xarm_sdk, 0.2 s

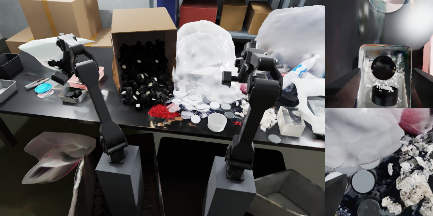R 390 -263 134, 47 -3 -88, -1 -100 3, 86. L 337 599 114, 2 43 -90, 100 -3 1, 53. Camera -485 -30 714, 75 12 -65, 16 -99 0
right.set_servo_cartesian([390.0, -263.2, 134.1, 177.9, -28.2, 0.5])
right.set_gripper_position(850)
left.set_servo_cartesian([336.8, 599.4, 114.3, 179.3, -25.2, 88.7])
left.set_gripper_position(526)

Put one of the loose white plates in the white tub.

right.set_servo_cartesian([389.2, -277.7, 69.3, 179.1, -19.4, -0.2])
left.set_servo_cartesian([336.8, 599.4, 114.3, 179.2, -25.2, 88.8])
left.set_gripper_position(542)
